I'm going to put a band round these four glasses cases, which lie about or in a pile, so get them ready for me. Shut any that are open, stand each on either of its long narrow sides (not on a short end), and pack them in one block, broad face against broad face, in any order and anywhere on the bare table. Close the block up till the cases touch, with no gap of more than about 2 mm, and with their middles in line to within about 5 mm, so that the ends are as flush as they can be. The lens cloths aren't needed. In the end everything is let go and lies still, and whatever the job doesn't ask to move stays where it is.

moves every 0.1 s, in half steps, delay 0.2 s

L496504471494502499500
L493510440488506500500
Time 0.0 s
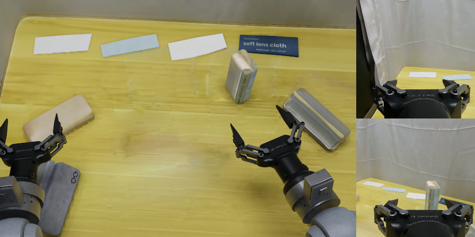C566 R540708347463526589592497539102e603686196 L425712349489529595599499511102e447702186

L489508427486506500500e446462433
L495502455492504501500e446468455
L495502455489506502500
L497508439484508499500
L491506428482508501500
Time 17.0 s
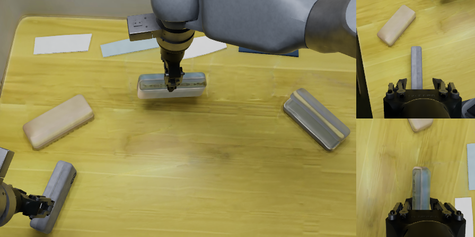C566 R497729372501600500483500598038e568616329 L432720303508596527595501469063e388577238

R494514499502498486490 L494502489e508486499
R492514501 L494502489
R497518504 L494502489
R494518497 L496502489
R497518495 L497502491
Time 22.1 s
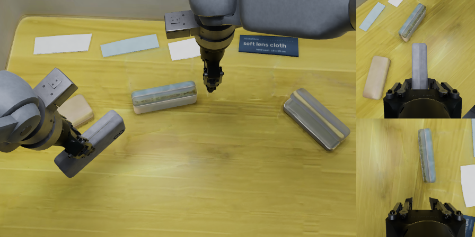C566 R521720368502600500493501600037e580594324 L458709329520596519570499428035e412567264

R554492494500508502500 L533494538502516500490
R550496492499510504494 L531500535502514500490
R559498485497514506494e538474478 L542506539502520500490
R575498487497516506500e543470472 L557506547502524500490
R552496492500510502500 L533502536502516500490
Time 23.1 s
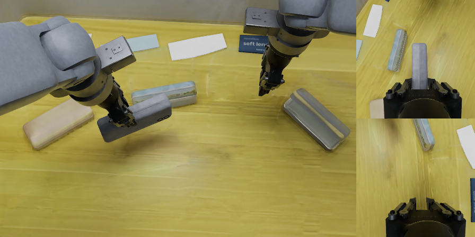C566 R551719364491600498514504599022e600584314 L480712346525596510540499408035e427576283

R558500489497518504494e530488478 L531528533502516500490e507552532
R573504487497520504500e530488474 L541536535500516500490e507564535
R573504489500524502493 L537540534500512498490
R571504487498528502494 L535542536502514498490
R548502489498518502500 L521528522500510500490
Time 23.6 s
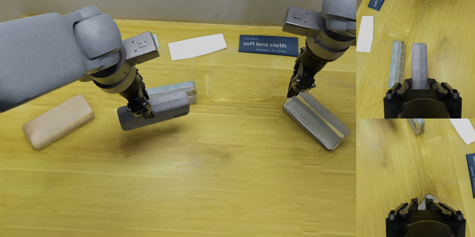C566 R566720362489599498529505596016e607582309 L489720353527596507527499404035e432587291

R542502492500520500500e506488489 L511528518e490550513
R546504493500528500500e502482488 L511536520502502500490e482560511
R535504493498516498500 L515526508
R529504494498516498489 L509518507
R531502495500524498489 L508522511
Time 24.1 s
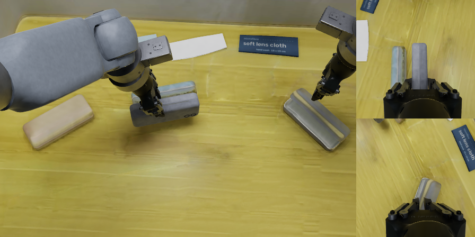C566 R580721360488599500549506587011e613580304 L494730358527596505521499402035e434600296

R525502494500518498495e490484496 L507522505e491534505
R517504493500516498500e479480503 L503516507e486532502
R521502497503516496500 L505514505
R519504493500514498500 L503514505
R513504494500514498500 L501512504
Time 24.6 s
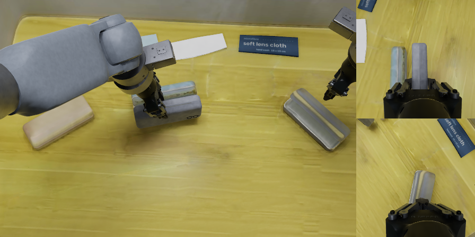C566 R585722360490599503562504578000e612578303 L496734359527596506521500402035e433606297

R513504496500514498500e486488502 L501512504
R511504494500514498500e481486503 L501514504e490522500
R515504496501514496500 L501514504e490526500
R511506494501514496500 L504512503
R507506495500508498500 L500506502
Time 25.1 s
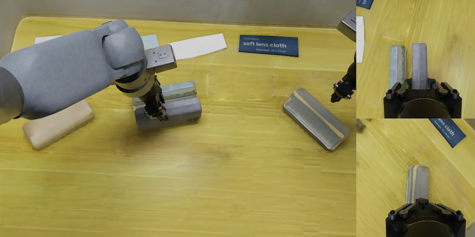C566 R589723359493600505573501568000e612577303 L496739359527596506520500402035e433610297

R499502496
Re489494502 L499498504
Re489494502 L499498504
L499498504
L499498504
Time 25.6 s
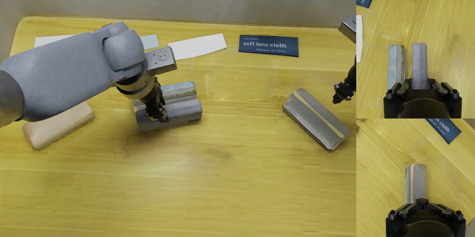C566 R590724359495600506575500566000e611577303 L496740359527596505521500402035e432612297

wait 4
L500504500
L498510500
L498512498
L499512496
L498506498500500500514
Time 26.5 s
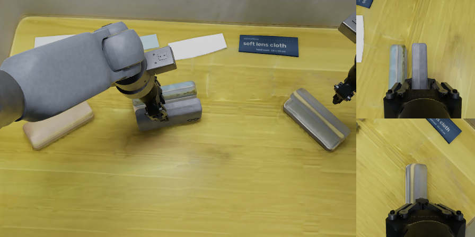C566 R590724358494600505575501566000e611576303 L496741359528596506521500402035e432613297

Re491496503 L498504498500500500506e492510499
Re491496503 L499504496e492510499
L503504492
L503504492
L503502494
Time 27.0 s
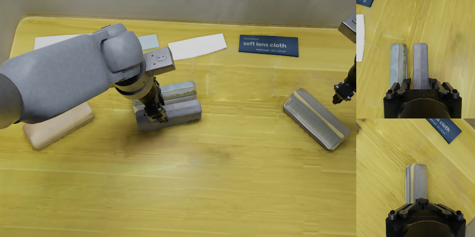C566 R590724359494600505575501566000e610576303 L495741360528596507521501402041e431614297

R494524501 L501484496
R487546504 L500466498
R487548506 L499458504
R489540508 L500464502
R489526504 L498450500495500495500
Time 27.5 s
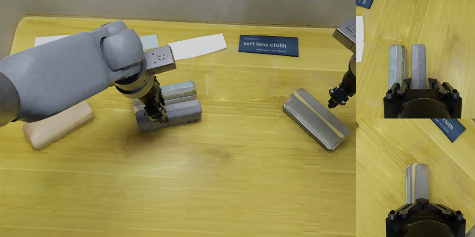C566 R589730358494600505575501566000e609579306 L496737359527596506521500402041e431611297

R490516498 L498432500491500493500
R490510500 L494432511493498493500e481480489
R488510496 L488434510490498488505e479490491
R487510494 L483432507484496485505
R487510492 L475426514484494485500
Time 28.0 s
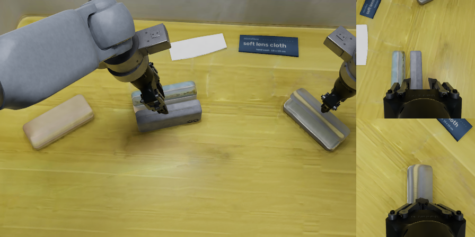C566 R587735358495600505575501566000e608584309 L496724358533595499520492402042e428605295

R491506494 L485452516491496491500
R489508494 L477456515491498491508
R487512494 L471444506484498485508
R487512492 L472456514489496490505
R489514492 L465466517497496495508
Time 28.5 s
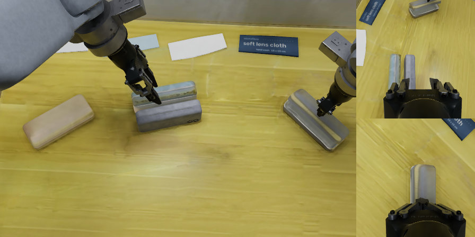C566 R585738357495600505575500566000e607585310 L492709358544589486519476405049e426604294

R489518494 L464462509496498497507e483498491
R489518494 L458462512498498500512
R492514497 L465466515502498498508
R496508499 L469478515502500500505
R496506501 L469484515
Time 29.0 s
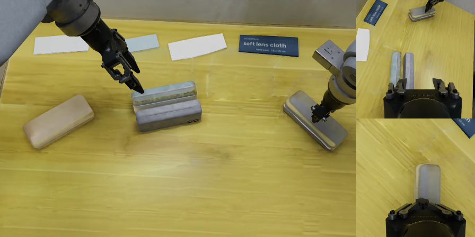C566 R583741355495600505575501566000e607587312 L484700360547586483519471406062e424604293

R498506502 L489496517
R498508500 L508504513
R498492500 L515508506
R498476500 L513506506
R511472496502500502540 L507502505
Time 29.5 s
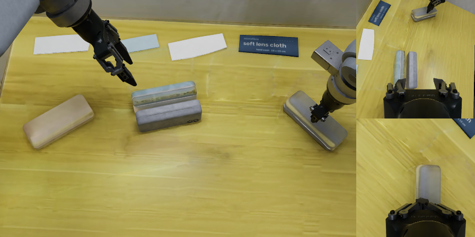C566 R582742355495600505575501566000e607587312 L481698363547587483519471406064e425604293

R521476495502500502540 L504500503
R521488493500502500532
R515490496500502500540
R515490496500500500539
R515490496500500500528
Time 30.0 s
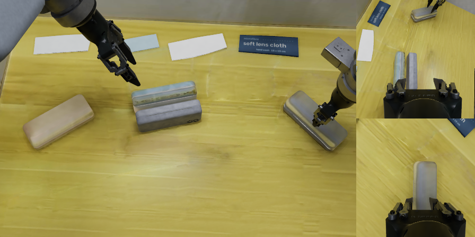C566 R585737354494600506575501566042e609584309 L483699363547587483519471406064e426605294

R511490498502500500511
R511492496500500500528
R512492498500500500526
R512490498500500500518
R510492500502500500505
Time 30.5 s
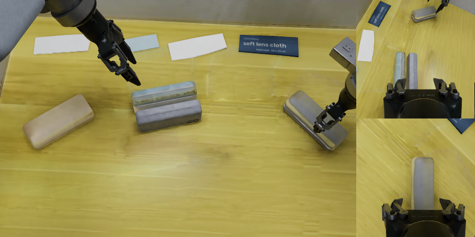C566 R589735352494600505575501566090e611582306 L483698363547587483519471406064e426605294

R504496501e511502492
hold
R497498504
R497498504
hold
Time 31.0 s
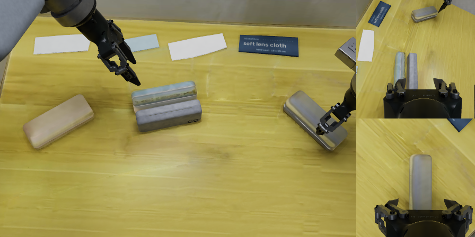C566 R590734352494600506575501566101e613583306 L483698363547587483519471406064e426605294

hold
R498526502
R498552502500502500500
R502566498498502500478
R502566500498500500478
R502552500498500498484
R502538500500502498495e504534511
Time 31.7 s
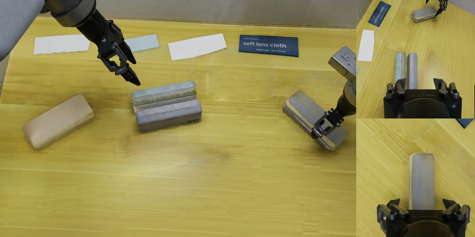C566 R590744352494600506575501566089e612588309 L483698363547587483519471406064e426605294

R502518502502500500460e510520502
R502508498500500500460
R502502500500500500460
R502502500498500500460
R502502500498500500460
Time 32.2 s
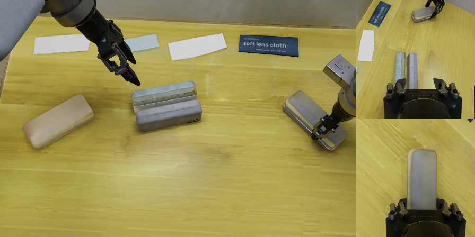C566 R590750353494600506576500566060e612594312 L483698363547587483519471406064e426605294

R502502500500500500460
R498478500506496499490
R496456499511492496490 L500500500500498498500
R479438503513492496490
R467434505512490498490e515456468
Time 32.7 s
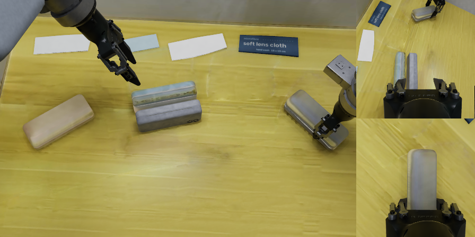C566 R590748353496600509574497567060e613592310 L482698363547587483520471406064e426605294

R461434504511490498490e513458468 L504500499
R450442508512490498490
R440448511515490496490
R436452508515488496490
R455470503508492499490
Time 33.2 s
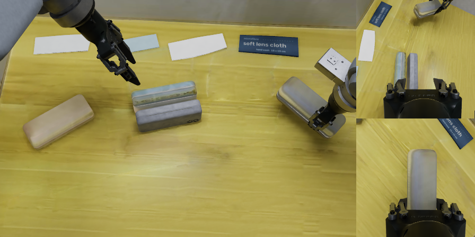C566 R582733355499598520568486572060e614582304 L482699363548586484520471406064e426605294

R453476505509492497490
R444474511515490494490e462480512
R423470510517486497490
R451482502509490497490
R451486502509490497490
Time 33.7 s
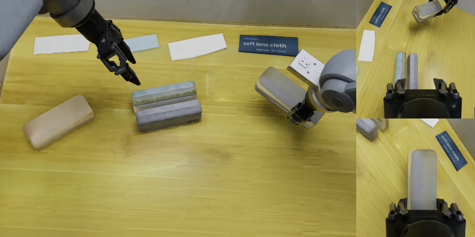C566 R569725358500595532562474575060e608577305 L482699363548586484520471406064e426605294

R442484509515488494490
R422482508517484495490
R447490500511490498490
R449492500511490498490
R440490507515488494490
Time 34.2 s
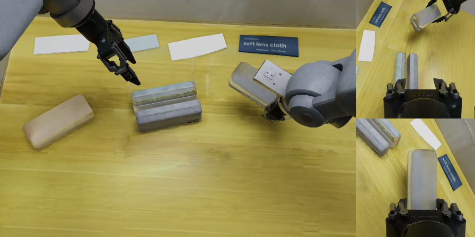C566 R554720360500590544552462576060e597575310 L482699363548586484520471406064e426605294

R420488508517484493490
R447494502511490496490
R447496500511488498490e473516518
R438492506517486495490e462524524
R422492504517484493490
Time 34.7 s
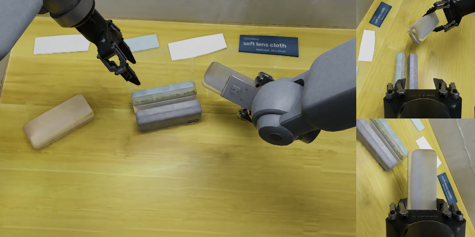C566 R541718363500583556543449575060e586577315 L482698363548586484520471406064e426605294

R447498500511490496490
R449498504513490496490
R438494510517486495490
R422494506519484495490e463546527
R424494506523482494490e469562530
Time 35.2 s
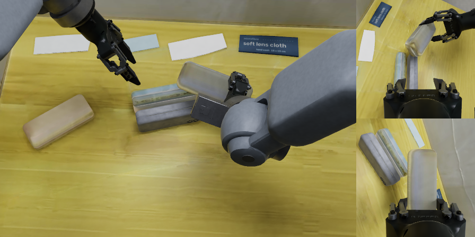C566 R527716364498575566533438571060e576582320 L482698363548586484520471406064e426605294

R423500502524480492490
R447502500515486494490
R453500501517486495490e481550515
R450494506526484492490e479562519
R466504497513490496490
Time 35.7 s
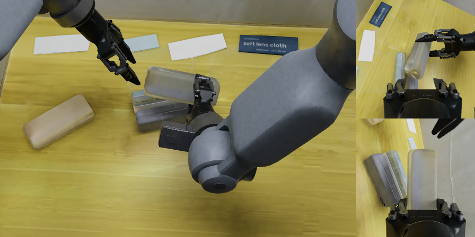C566 R510714366490559580516421559060e563594325 L482698363548586484520471406064e426605294

R468502497513488494490
R465494505521484493490
R474502498515488494490e489538506
R484502501513490494490e499538508
R479498503515490494490
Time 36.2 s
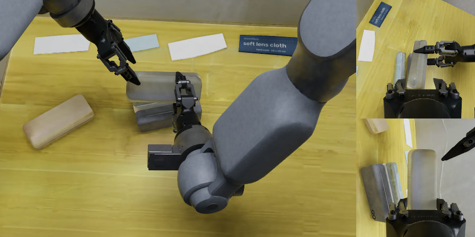C566 R501714365483546587505412548060e557603327 L482698363548586484520471406064e426605294

R482500501513492494490
R484500499511492496490
R486498502513490496490e497526504
R488500500513490496490e501530504
R490502500511492496490
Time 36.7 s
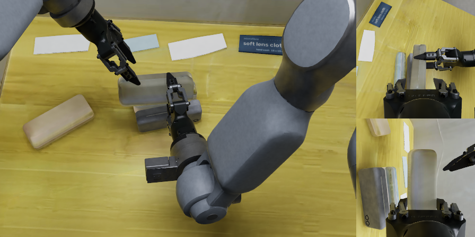C566 R497713365478537590499408538060e554609328 L482698363548586484520471406064e426605294

R488498500513492494490
R490498500509494495490
R496502501e504510501
Re512508502
hold
